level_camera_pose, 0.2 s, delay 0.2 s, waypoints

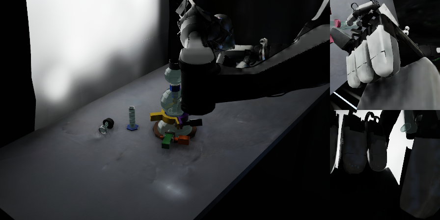R 177 609 1209, -79 20 -58, 60 3 -80, 15, tips 43 94 67, 45 52 72, 27 74 5, 40 74 -9, 51 73 -27. L 86 472 1109, -25 95 19, 78 8 62, 14, tips 36 -92 67, 35 -51 68, 12 -75 5, 24 -76 -10, 38 -77 -26. Camera 737, 0 51 86, 100 0 0
R544652552421520442560503420015t500500500i500500500m500500500r500500500l500500500 L521618527475595519578508562014t500500500i500500500m500500500r500500500l500500500

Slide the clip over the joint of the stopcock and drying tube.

R545652553421521442559502420000 L526618540474590535582501557000
